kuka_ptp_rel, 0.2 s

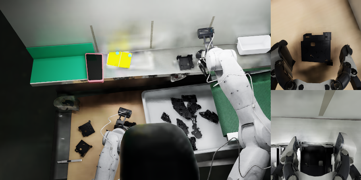R joints 0 -49 27 -66 -27 18 65, 683 -342 378, 70 -5 -71, 1 -100 9, 79. L joints 79 -96 -72 -90 92 -5 -55, 462 61 39, 57 -25 -78, -37 -93 3, 101. Camera 7 25 1315, 47 -2 -88, -8 -100 -2

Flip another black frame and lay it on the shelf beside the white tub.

R: GRIP(38.4)
L: PTP_REL {A1 0.03, A2 0.07, A3 -0.03, A4 1.08, A5 0.03, A6 0.00, A7 1.14}
L: GRIP(100.4)
